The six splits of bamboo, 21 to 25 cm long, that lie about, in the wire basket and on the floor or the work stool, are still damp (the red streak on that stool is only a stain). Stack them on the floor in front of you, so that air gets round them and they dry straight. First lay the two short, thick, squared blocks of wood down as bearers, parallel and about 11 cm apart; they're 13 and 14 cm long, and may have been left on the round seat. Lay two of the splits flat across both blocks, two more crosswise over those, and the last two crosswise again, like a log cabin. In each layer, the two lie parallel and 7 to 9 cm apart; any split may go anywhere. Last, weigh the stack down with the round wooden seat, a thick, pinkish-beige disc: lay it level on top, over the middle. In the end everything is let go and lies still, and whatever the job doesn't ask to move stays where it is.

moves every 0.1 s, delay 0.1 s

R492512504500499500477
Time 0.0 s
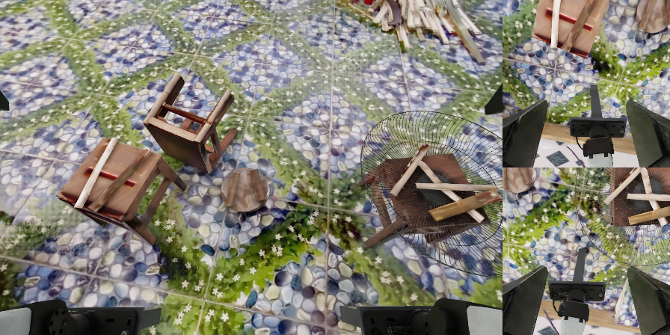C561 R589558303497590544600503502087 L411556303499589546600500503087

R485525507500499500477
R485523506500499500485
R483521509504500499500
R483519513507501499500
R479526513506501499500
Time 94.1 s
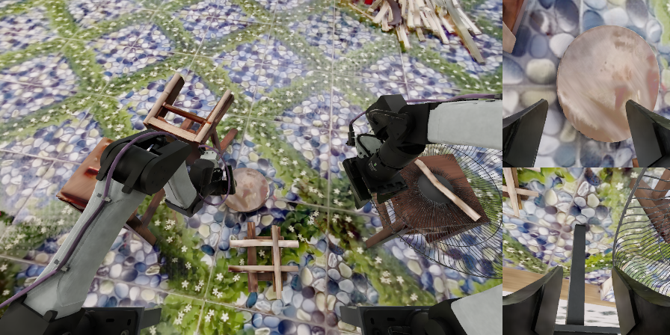C561 R573635298500600498597500523053 L477698340531565570594471484086

R545480514502491500500
R537482512502493500500
R536488510501492499500
R538493509499491499500
R544496511499491499500
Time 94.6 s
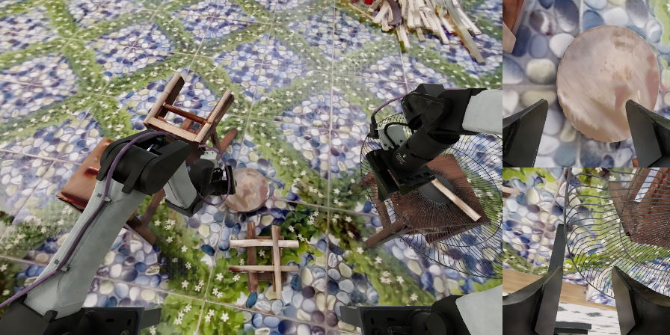C561 R586632302500600500596500529053 L477698340531565570594471484086

R538496508499493499500
R537496508499492499500
R539496510499491499500
R546498513500491499500
R539497508499493499500
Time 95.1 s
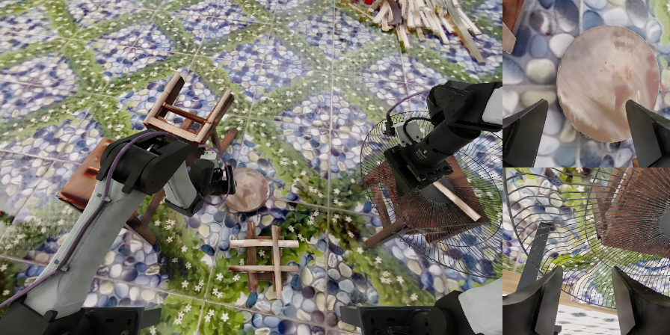C561 R600634306500600499594501534053 L477698340531565570594471484086

R538497507499493499500
R539497509499492499500
R546499511499492499500
R539497506499494499500
R539498505499493499500
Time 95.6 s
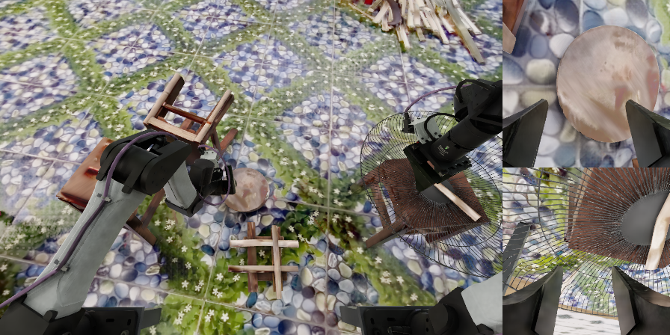C561 R615637311500600500592500538053 L477698340531565570594471484086

R539499505498492499500
R545502509498492499500
R537500505498493499500
R534502502498494499500
R529502501498494499500
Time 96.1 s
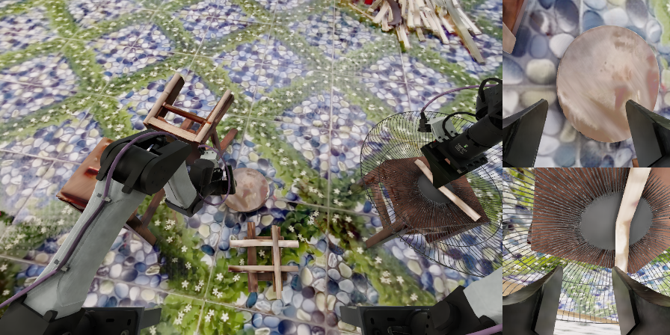C561 R629640315500600500591500542053 L477698340531565570594471484086

R530504503498494499500
R528504501498495499500
R525501500498496499500
R519498499498496499500
R514498499498496499500
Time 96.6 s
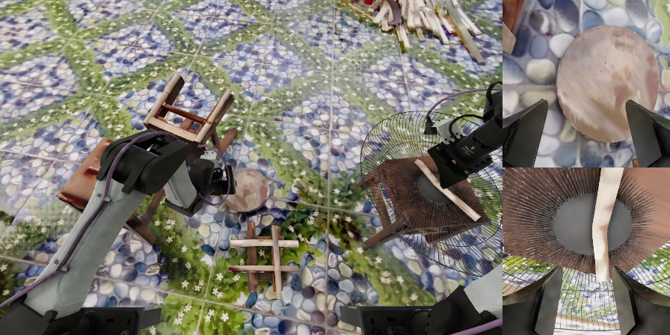C561 R637644317500600500589500546053 L477698340531565570594471484086

R511500497498497499500
R510501496498498499500
R511502497
R512503498
R513503499
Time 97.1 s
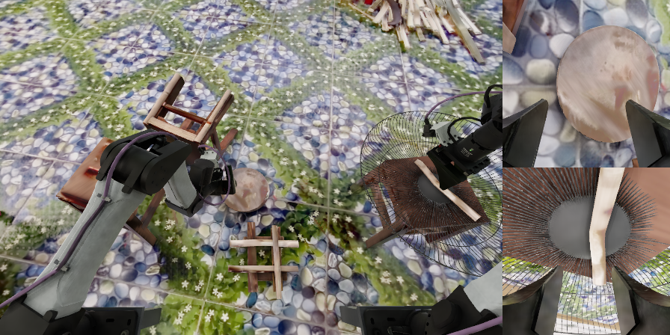C561 R638647317499600499588502548053 L477698340531565570594471484086

R513500500
R513497502
R513495503501498497500
R513495503501498497500
R513495503501499497500
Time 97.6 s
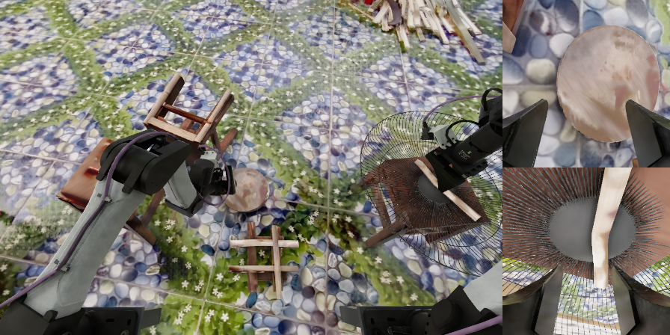C561 R638648316498600497587503549053 L477698340531565570594471484086

R511495502
R507497501
R503499500
hold
hold
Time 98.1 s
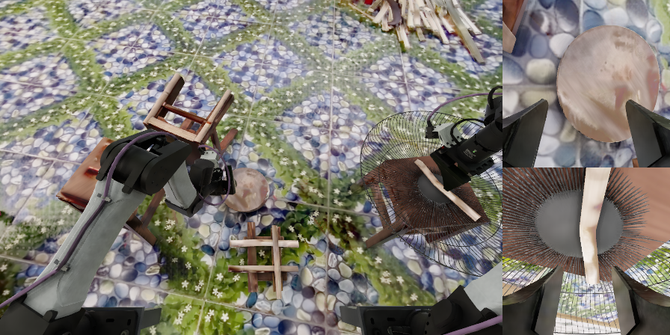C561 R641647316501600498587500549053 L477698340531565570594471484086

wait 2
R500507500500499501500
R500514500500498501500
R500519500
R500519501501498500500
R500517501
R500513500
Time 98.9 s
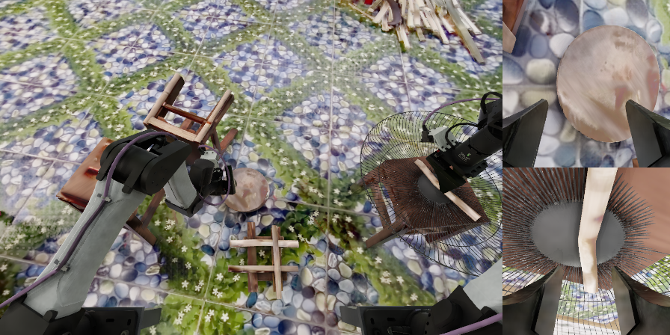C561 R641652317501600498586501551053 L477698340531565570594471484086

R498513498
R497514496
R496515495
R496513495
R496512494
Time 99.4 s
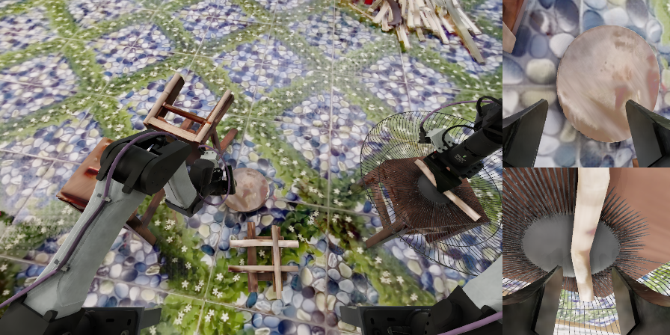C561 R642655318502600499586499551053 L477698340531565570594471484086

R496512494
R495510494
R495509493
R495507493
R495507493
